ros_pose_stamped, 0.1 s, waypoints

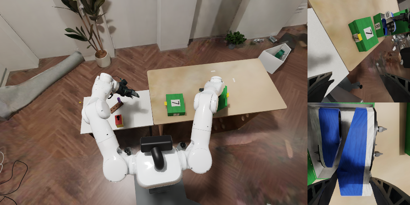R 543 -451 138, 27 -5 -96, 28 96 3, 50. L 506 119 258, -9 -71 -70, -40 -62 68, 79. Camera -127 11 1316, 48 -2 -88, -8 -100 -2
right_pose: {position: {x: 0.5432, y: -0.4505, z: 0.1376}, orientation: {x: 0.144, y: 0.980, z: -0.004, w: 0.140}}
right_gripper: {position: 0.0499}
left_pose: {position: {x: 0.5065, y: 0.1195, z: 0.2582}, orientation: {x: 0.899, y: -0.206, z: 0.037, w: 0.385}}
left_gripper: {position: 0.0786}

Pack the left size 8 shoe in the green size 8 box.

right_pose: {position: {x: 0.5436, y: -0.4607, z: 0.1361}, orientation: {x: 0.144, y: 0.981, z: -0.009, w: 0.133}}
right_gripper: {position: 0.0077}
left_pose: {position: {x: 0.5070, y: 0.1194, z: 0.2580}, orientation: {x: 0.898, y: -0.208, z: 0.033, w: 0.385}}
left_gripper: {position: 0.0789}
